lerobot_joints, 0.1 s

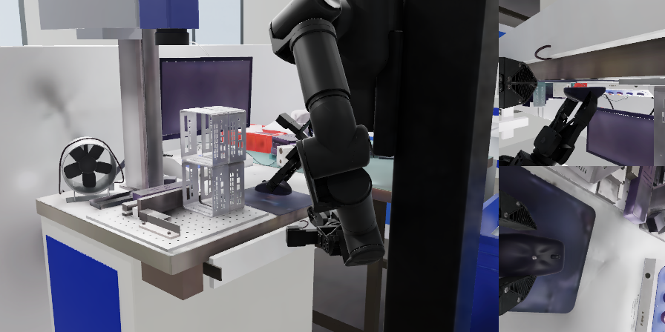R joints 1 -39 47 -131 -64 38 -62, 321 -72 27, 63 14 -77, 23 -97 1, 58. L joints 31 25 -53 -86 92 -24 -47, 140 -17 -3, 81 -58 0, 0 0 100, 0. Camera -657 1115 456, 66 -72 -23, -74 -67 0
{"right_j1.pos": 1.2, "right_j2.pos": -38.7, "right_j3.pos": 46.5, "right_j4.pos": -130.8, "right_j5.pos": -64.0, "right_j6.pos": 37.8, "right_j7.pos": -61.8, "right_grip.pos": 54, "left_j1.pos": 31.2, "left_j2.pos": 24.9, "left_j3.pos": -53.0, "left_j4.pos": -86.2, "left_j5.pos": 91.7, "left_j6.pos": -23.6, "left_j7.pos": -46.7, "left_grip.pos": 0}

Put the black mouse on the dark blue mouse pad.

{"right_j1.pos": 0.9, "right_j2.pos": -37.5, "right_j3.pos": 47.3, "right_j4.pos": -129.4, "right_j5.pos": -62.8, "right_j6.pos": 37.4, "right_j7.pos": -61.2, "right_grip.pos": 15, "left_j1.pos": 31.2, "left_j2.pos": 24.9, "left_j3.pos": -53.0, "left_j4.pos": -86.2, "left_j5.pos": 91.7, "left_j6.pos": -23.6, "left_j7.pos": -46.7, "left_grip.pos": 0}
